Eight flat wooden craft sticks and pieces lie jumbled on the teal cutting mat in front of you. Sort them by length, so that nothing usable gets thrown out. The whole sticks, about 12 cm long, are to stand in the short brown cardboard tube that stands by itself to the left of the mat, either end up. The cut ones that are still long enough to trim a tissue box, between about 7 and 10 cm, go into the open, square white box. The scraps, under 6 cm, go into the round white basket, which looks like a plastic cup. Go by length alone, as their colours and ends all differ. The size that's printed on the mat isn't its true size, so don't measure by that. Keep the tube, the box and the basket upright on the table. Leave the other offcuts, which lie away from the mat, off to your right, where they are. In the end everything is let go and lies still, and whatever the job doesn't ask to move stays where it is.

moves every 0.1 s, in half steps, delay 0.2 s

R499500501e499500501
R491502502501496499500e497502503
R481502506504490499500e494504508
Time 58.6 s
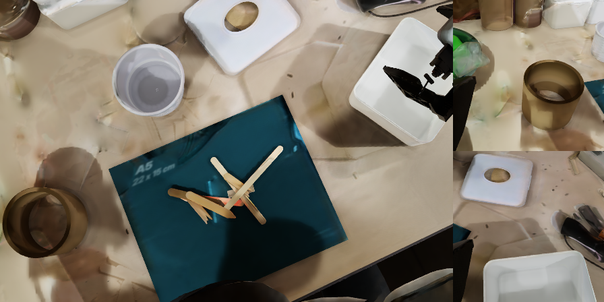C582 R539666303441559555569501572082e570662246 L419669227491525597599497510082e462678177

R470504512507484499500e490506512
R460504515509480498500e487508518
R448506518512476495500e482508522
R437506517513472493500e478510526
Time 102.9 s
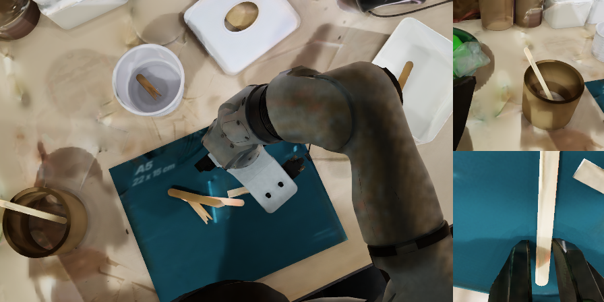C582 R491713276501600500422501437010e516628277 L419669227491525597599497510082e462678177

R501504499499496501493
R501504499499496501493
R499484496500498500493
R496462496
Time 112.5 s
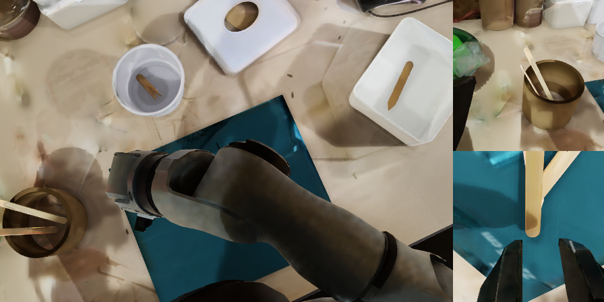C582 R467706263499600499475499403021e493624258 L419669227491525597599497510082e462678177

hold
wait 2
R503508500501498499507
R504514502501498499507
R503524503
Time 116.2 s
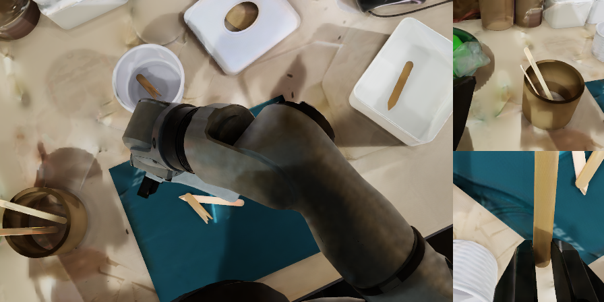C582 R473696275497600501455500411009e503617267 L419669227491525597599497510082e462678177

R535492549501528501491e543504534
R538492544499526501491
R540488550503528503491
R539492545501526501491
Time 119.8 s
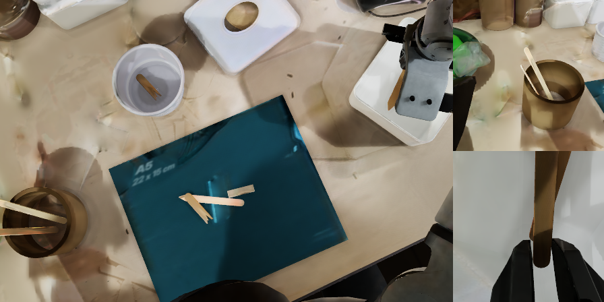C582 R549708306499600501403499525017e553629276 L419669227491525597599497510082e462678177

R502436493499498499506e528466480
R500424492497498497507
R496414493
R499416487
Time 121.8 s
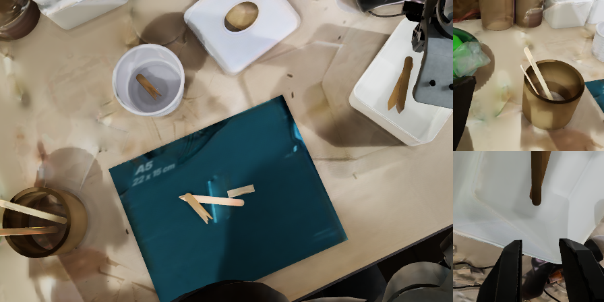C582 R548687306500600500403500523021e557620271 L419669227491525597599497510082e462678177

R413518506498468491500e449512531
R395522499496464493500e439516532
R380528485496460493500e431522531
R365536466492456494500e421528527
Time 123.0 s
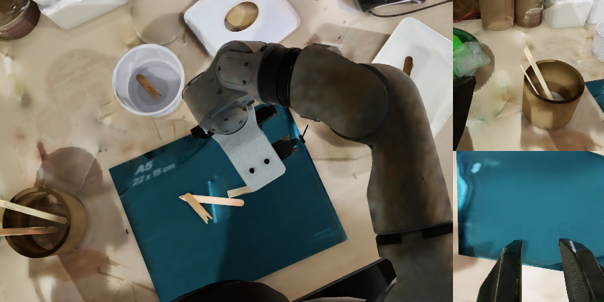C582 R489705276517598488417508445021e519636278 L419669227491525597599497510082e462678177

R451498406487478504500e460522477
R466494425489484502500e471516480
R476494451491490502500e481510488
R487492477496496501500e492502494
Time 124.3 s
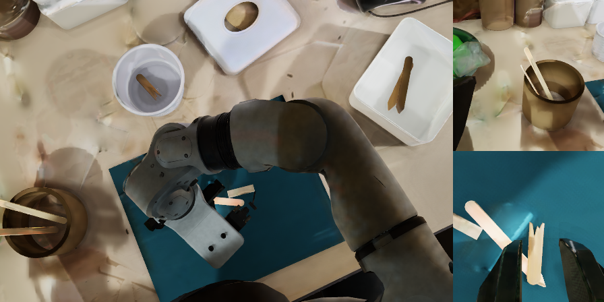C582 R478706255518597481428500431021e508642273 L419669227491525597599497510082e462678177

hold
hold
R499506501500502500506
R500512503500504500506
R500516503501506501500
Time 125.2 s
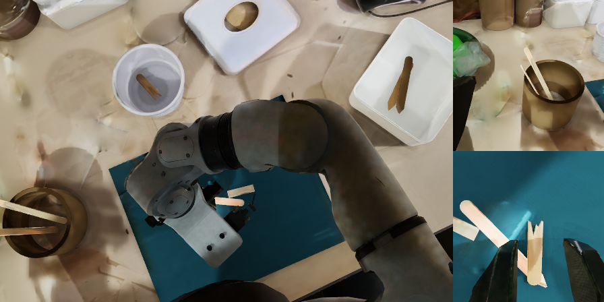C582 R478708255517597480425499434027e509643273 L419669227491525597599497510082e462678177

R503518500
R504518502
R503518500
R504518502
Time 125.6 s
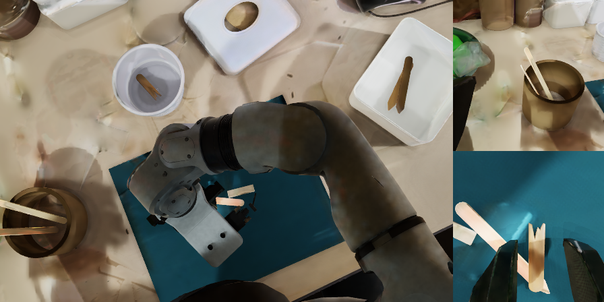C582 R478711255516597480425499434027e508645272 L419669227491525597599497510082e462678177

R504518502
R506518500
R503516500
R504516499
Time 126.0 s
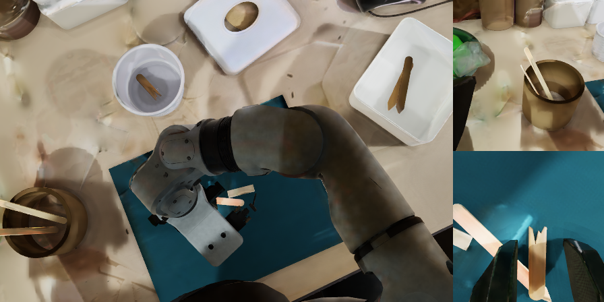C582 R478712255516597480425499434027e508646272 L419669227491525597599497510082e462678177

R500500500
hold
hold
hold
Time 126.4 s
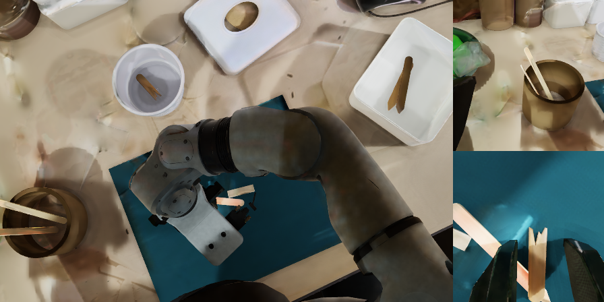C582 R477712256516597481425500434027e508646271 L419669227491525597599497510082e462678177

hold
R506504497
R510506496497498497500
R509506498499498499473
R507506499499498499473
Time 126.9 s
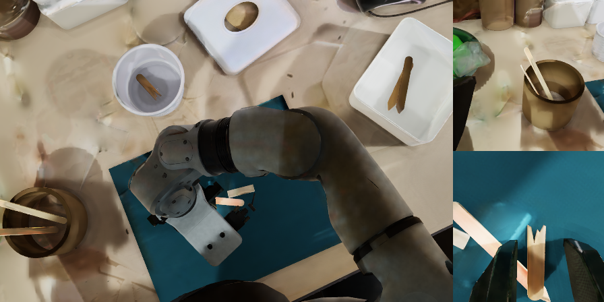C582 R477712255516597481425499434027e508646272 L419669227491525597599497510082e462678177

R503506497499500499486
R503506500500500500491
R503506497500500500491
R503506497500500500491
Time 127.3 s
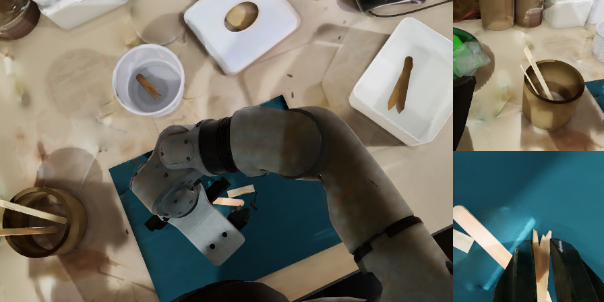C582 R478713255517597481426500433009e508646272 L419669227491525597599497510082e462678177

R503484500
R503462500
R502434496
R497422494
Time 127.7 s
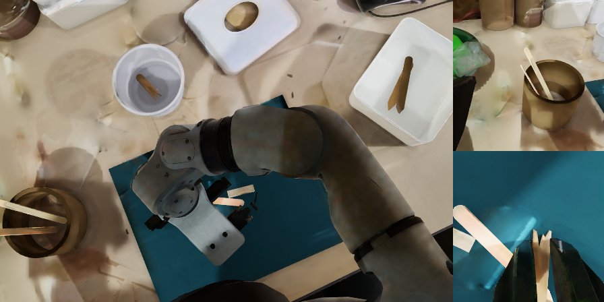C582 R479710256517597481426500433009e509644273 L419669227491525597599497510082e462678177

R499446493
R498474491
R496492496
R496494501
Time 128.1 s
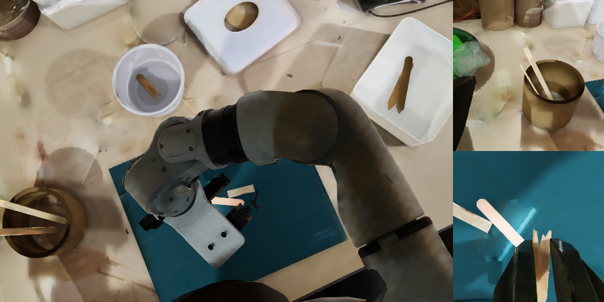C582 R479701255518596480426500433009e510639275 L419669227491525597599497510082e462678177

R496496501
R496496501
R496496501
hold
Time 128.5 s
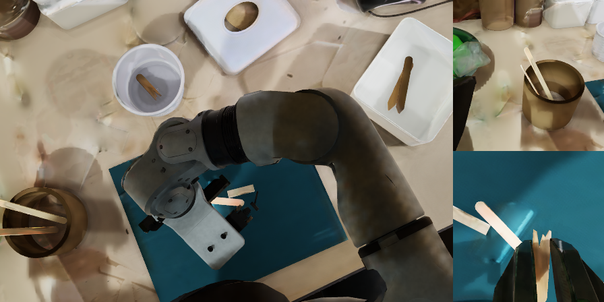C582 R478701255517596480426500433009e510639275 L419669227491525597599497510082e462678177

hold
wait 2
R489498518504510504491
R479496536510518507491
R468494557515526513491
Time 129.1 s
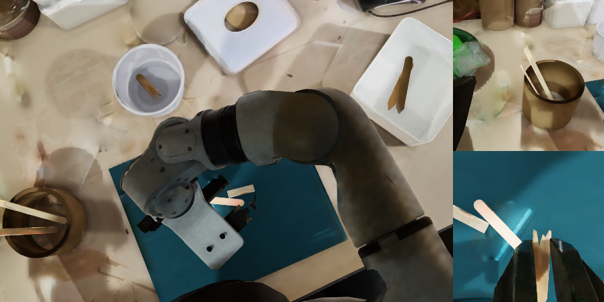C582 R478700255517597480425499434009e510638275 L419669227491525597599497510082e462678177

R462492568521528516491
R460488575522530518491
R462486576520530519491
R464482579520530519491
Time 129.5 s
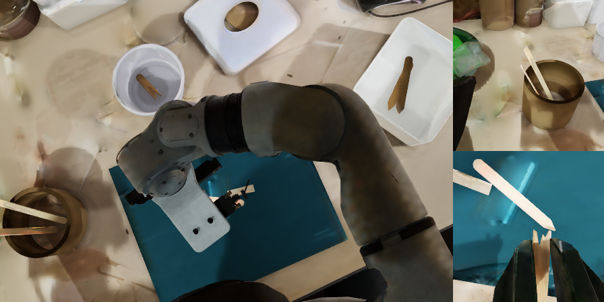C582 R472699265506599488415499447009e511637276 L419669227491525597599497510082e462678177

R466478584522530521491
R477484557516520515491
R479482557518518513491
R479478566519520515491
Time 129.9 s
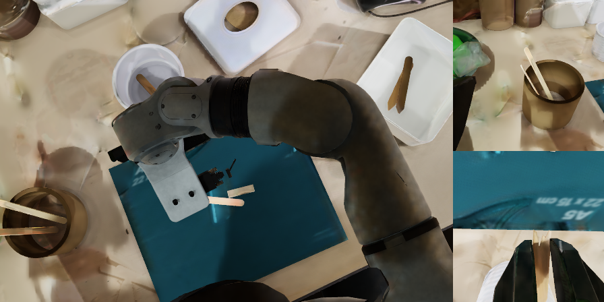C582 R467696277494600498408494461009e512635276 L419669227491525597599497510082e462678177

R482480557517518512491
R483480562516518515491
R480476570519520518491
R484480559516516515491
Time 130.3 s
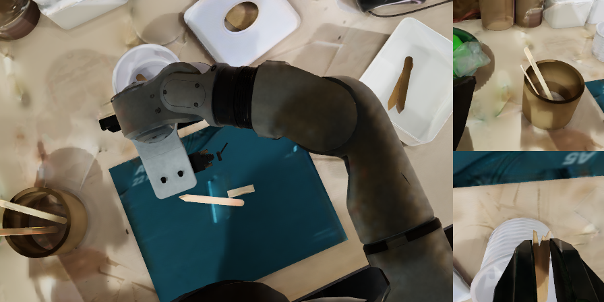C582 R464693286487599507405490470009e513634276 L419669227491525597599497510082e462678177

R485516546514512509491
R487550539511508506491
R491560538510508505491
R499558534508506500491
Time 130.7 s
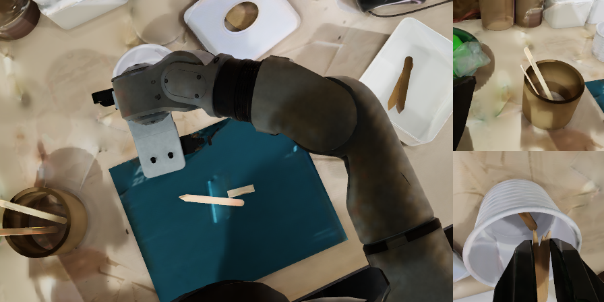C582 R460695293480597514404484477009e512635276 L419669227491525597599497510082e462678177

R500558524507502499491
R504546519
R508528520506502497491
R509512516506502497514
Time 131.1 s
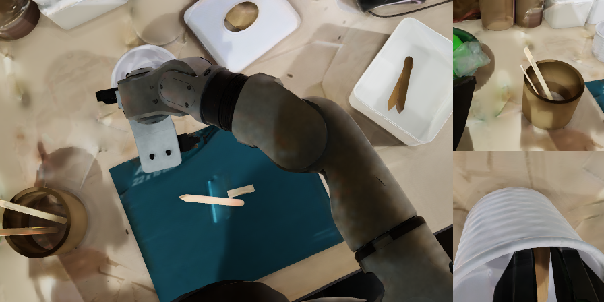C582 R458705295479597516404483478009e508641273 L419669227491525597599497510082e462678177

R508506512504500496506
R510480507
R513458505
R511428498501498499506
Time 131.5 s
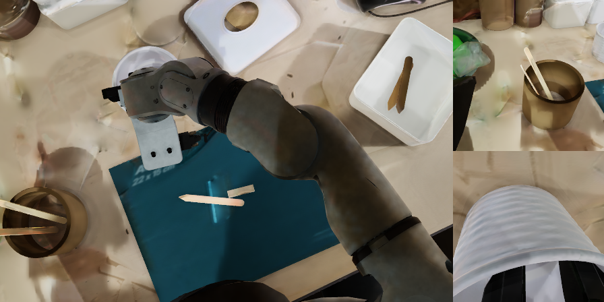C582 R460704297480596518404484479015e508640273 L419669227491525597599497510082e462678177

R505412485500498500506
R502440485
R502476490
R499498496
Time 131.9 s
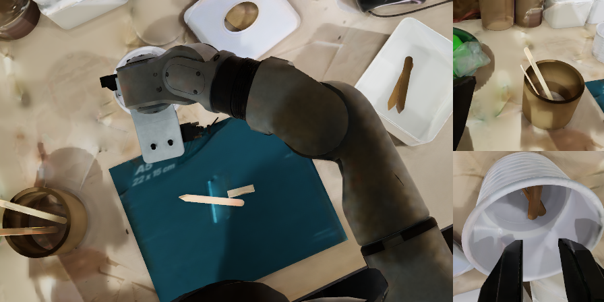C582 R461692297480596518404484479020e512635276 L419669227491525597599497510082e462678177

R501498504
R500498506
R501498504
R501498504
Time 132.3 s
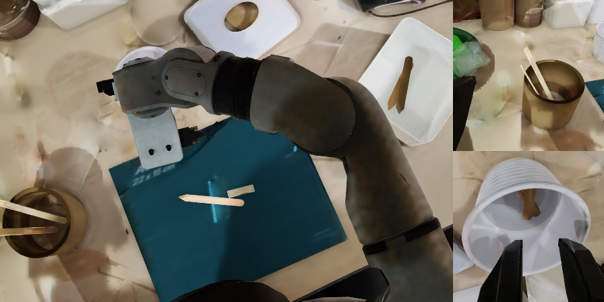C582 R461692296480597517404484478020e513634276 L419669227491525597599497510082e462678177

hold
hold
hold
R495500494503490500500e499498499
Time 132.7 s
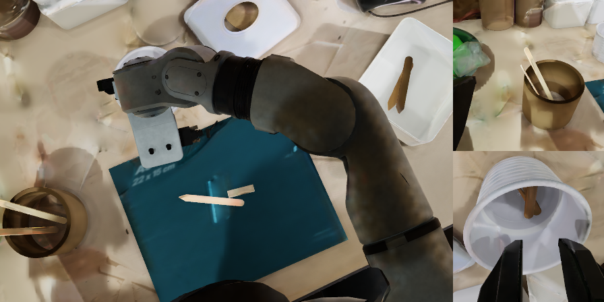C582 R461691296480596518404484478020e512633276 L419669227491525597599497510082e462678177

R483504472510466499500e492490497
R473514438517434498500e483482491
R478532400519404491500e476474486
R508552373515384481500e472470482
R552570365507378469500e470470479
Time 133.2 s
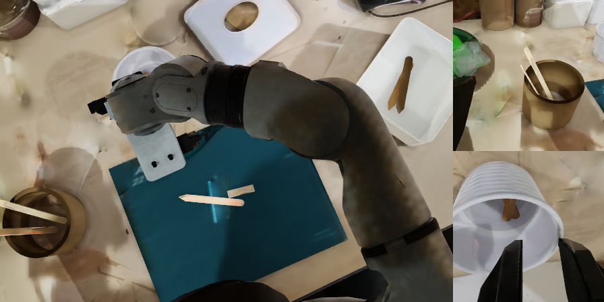C582 R456693284474595517421489440020e509630274 L419669227491525597599497510082e462678177

R598574379500384459500e474470478
R631570403495400450500e478474479
R634552436492424450500e484480482
R603534464493452463500e489488488
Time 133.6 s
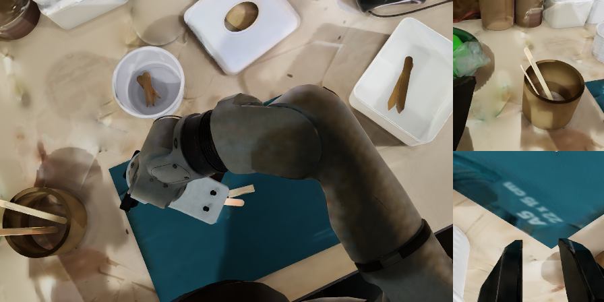C582 R467702265485599505469500405020e505625271 L419669227491525597599497510082e462678177

R560520488497478479500e496496496
R527512497499492490500
R514508501
R511506500
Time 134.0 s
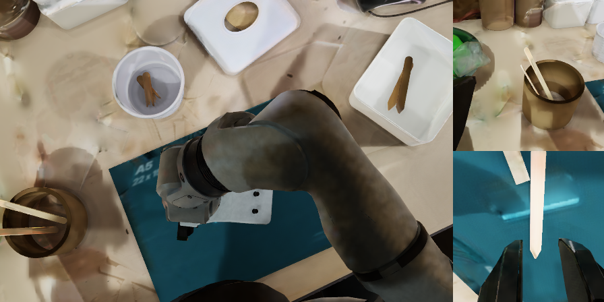C582 R478705261499600500489500401020e504622269 L419669227491525597599497510082e462678177

R510506502
R508506503
R507504502
R506504500
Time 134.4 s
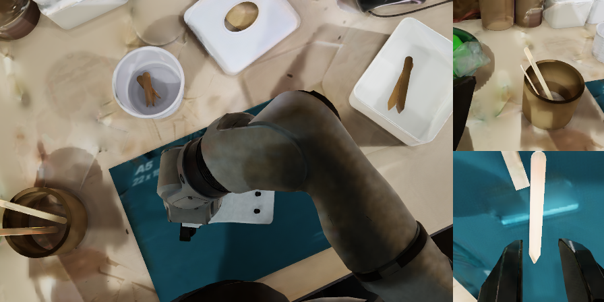C582 R479706261500600500490500401020e504623269 L419669227491525597599497510082e462678177

hold
hold
hold
hold
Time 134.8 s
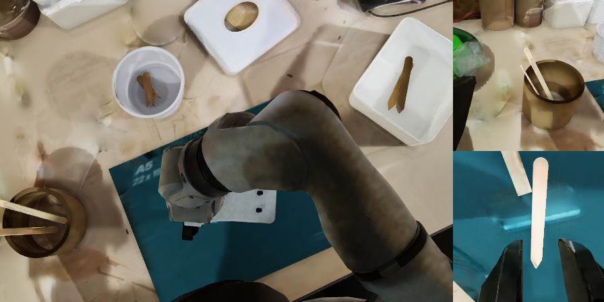C582 R480706261500600500490500401020e504623269 L419669227491525597599497510082e462678177

R501510499499500501507
R503522497497500500507
R501530499
R497532503
R497526506
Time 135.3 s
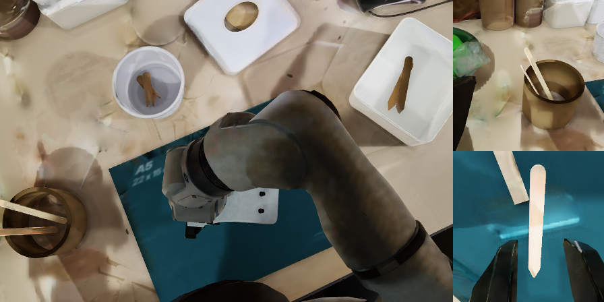C582 R480710260501600499490499401027e503626270 L419669227491525597599497510082e462678177

R497520506
R498510504501500501473
R500506503503500500473
R500506494499500501486
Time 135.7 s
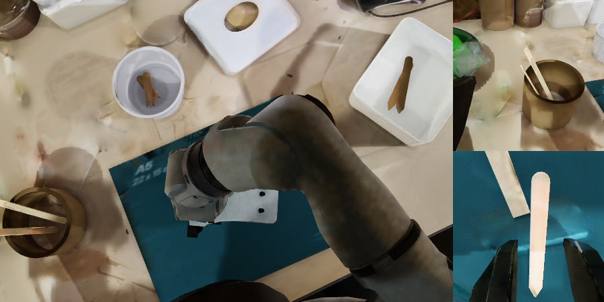C582 R480713261501600500490500401014e503628270 L419669227491525597599497510082e462678177

R502506493497500500492
R502506493497500500492
R502504493497500500492
R502482493
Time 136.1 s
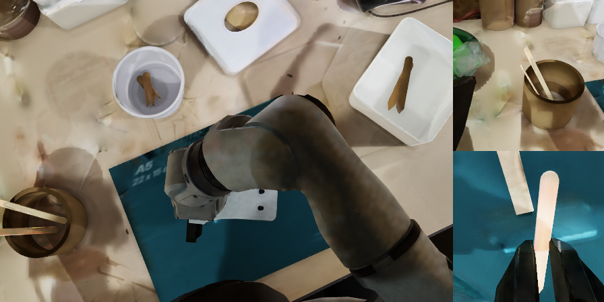C582 R480713262500600501490501401008e503627270 L419669227491525597599497510082e462678177

R502462493
R502436493
R500424492
R502448490
R503478489
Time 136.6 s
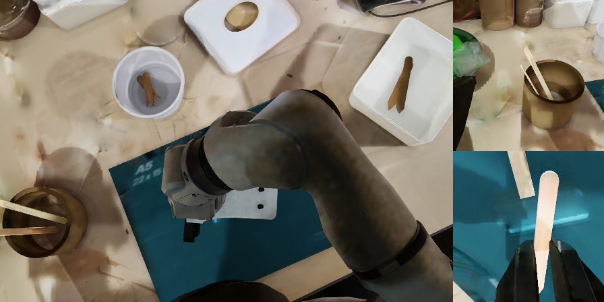C582 R480703262499600501490501400008e504622270 L419669227491525597599497510082e462678177

R502496490
R497496494
R497496497
R497496497
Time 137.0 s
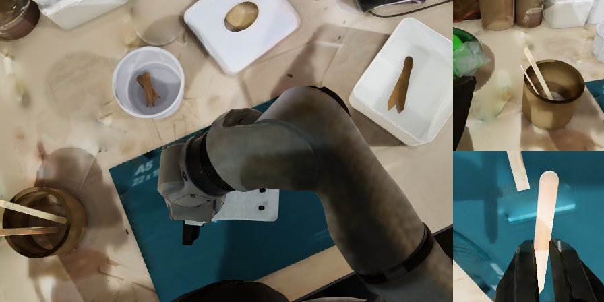C582 R480701261500600500491500400008e505619269 L419669227491525597599497510082e462678177

R497496500
hold
hold
hold
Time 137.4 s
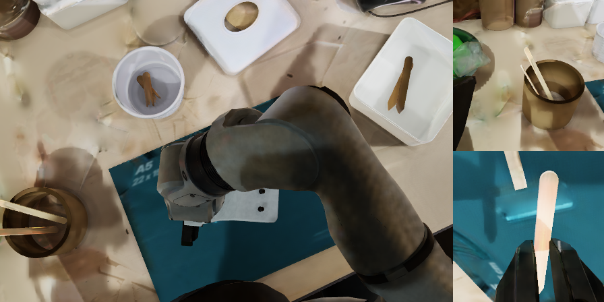C582 R480701261500600500490500400008e506618270 L419669227491525597599497510082e462678177

hold
R510492526503512500492
R522482553506522500492
R522486545506520500492
R529488546506520497492
R532486555506524497492
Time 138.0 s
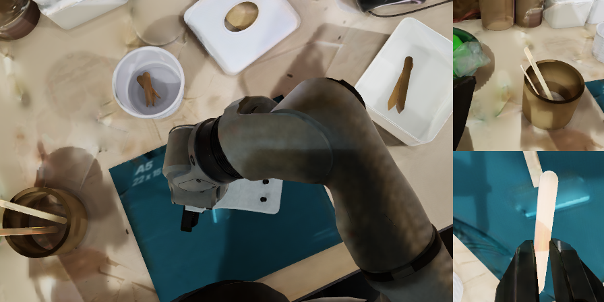C582 R482698267499600502480501402008e509616271 L419669227491525597599497510082e462678177

R533482565507526499493
R537482564507528499492
R544480563506530497492
R542482557506526497492
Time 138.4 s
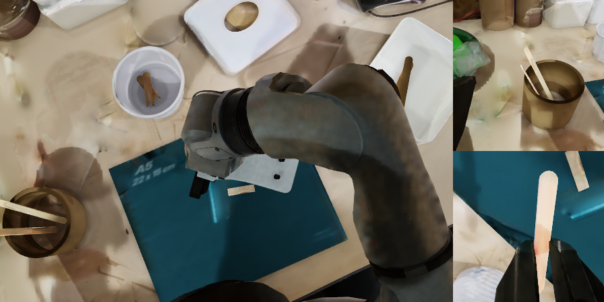C582 R487695277499600505466504406008e515614273 L419669227491525597599497510082e462678177

R547482554506528497493
R554482556504530499493
R552484550504528499493
R556484546503528497493
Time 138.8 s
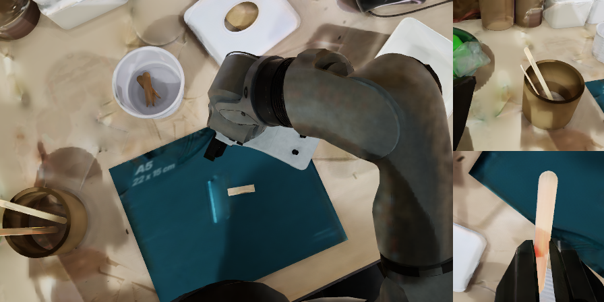C582 R495691287500600508449506414008e522612274 L419669227491525597599497510082e462678177

R563484545503530497493
R558486539503528497493e549504506
R561488534501528499493e554508505
R565486532501530499493
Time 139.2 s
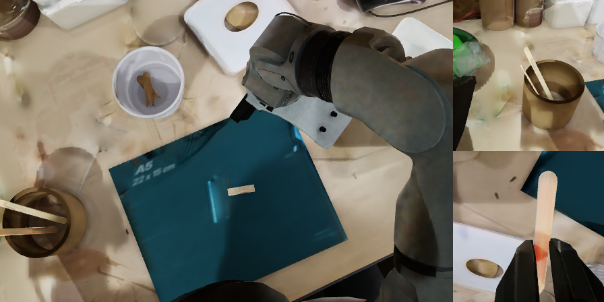C582 R505688294501600508433507426008e530610275 L419669227491525597599497510082e462678177

R556486528501524499493
R564490522500524497493
R573490520500530497493
R566492518500526497493
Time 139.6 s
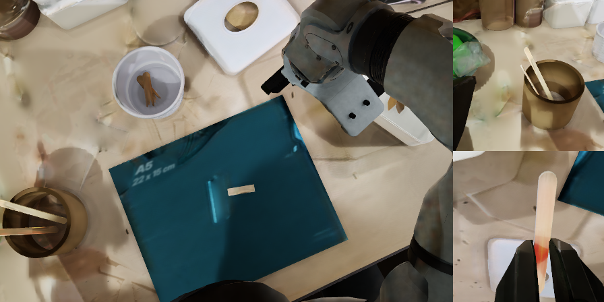C582 R515685299501600507421505438008e539611275 L419669227491525597599497510082e462678177

R567494511497526497493e547514492
R575494507496530498493e554518488
R559494505497524500493
R559494500499524499493
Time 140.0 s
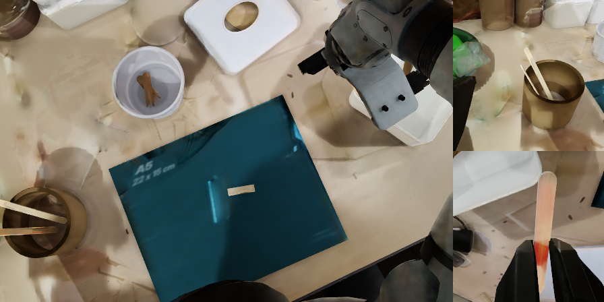C582 R528684301501600505410503456008e547612273 L419669227491525597599497510082e462678177

R571500494496528498493
R561502493494526500493
R556522492493522498493
R557540491494524500493
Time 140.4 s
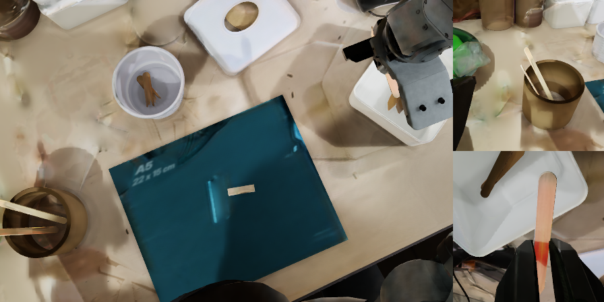C582 R538683300500600503404501471008e556614270 L419669227491525597599497510082e462678177

R557544491496522498493e529528493
R538556497499514499493e515530502
R515566505
R504576510
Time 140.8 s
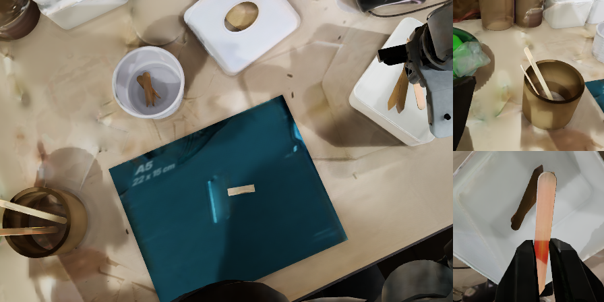C582 R547691297500600498401500485008e559618269 L419669227491525597599497510082e462678177

R502550509
R504548507
R504558504
R507554502
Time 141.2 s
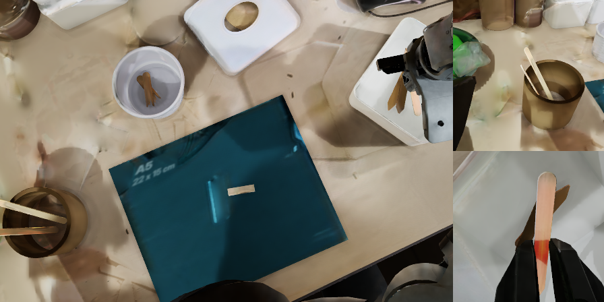C582 R547701298499600500401499485008e558623272 L419669227491525597599497510082e462678177

R504534504
R507512505502500496514
R507506499500500497508
R509486498
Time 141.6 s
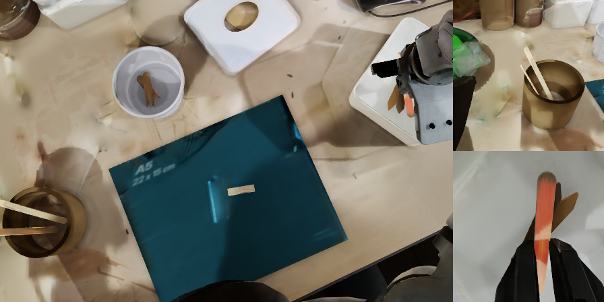C582 R547708299499600500401499484010e556625273 L419669227491525597599497510082e462678177

R507468496
R507448493497500497506
R510436488496500496506
R508430488495498494500
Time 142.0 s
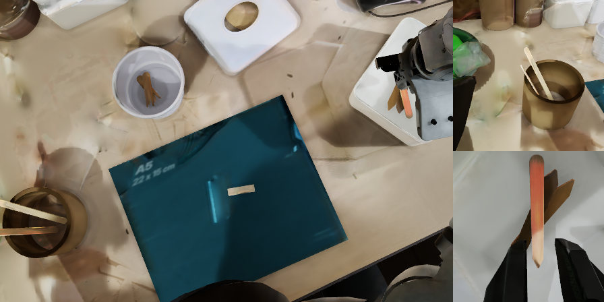C582 R547700300498600503401498485019e558622271 L419669227491525597599497510082e462678177

R506430486493498495500
R506460486493498495500
R507486490
R505502493
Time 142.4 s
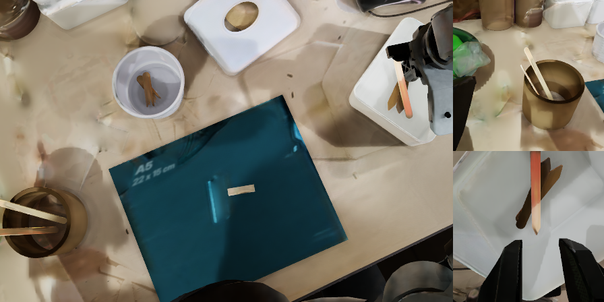C582 R547689299499600501401499485021e560618268 L419669227491525597599497510082e462678177

hold
hold
hold
R496502501500496500500e497500503
